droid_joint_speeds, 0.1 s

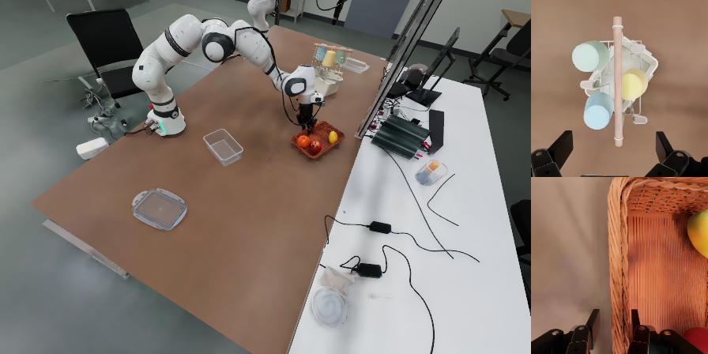R joints 30 52 0 -79 -25 140 -18, 688 -182 38, 29 -13 -95, 87 -37 32, 37. L joints -17 6 -1 -90 1 97 -24, 572 373 417, 0 0 -100, 12 -99 0, 88. Camera 852 -1168 868, -22 55 -81, 89 45 7

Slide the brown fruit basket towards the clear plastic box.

[0.01, -0.01, -0.01, -0.01, 0.01, 0.01, 0.00, 0.58, 0.00, 0.00, 0.00, 0.00, 0.00, 0.00, 0.00, 0.00]
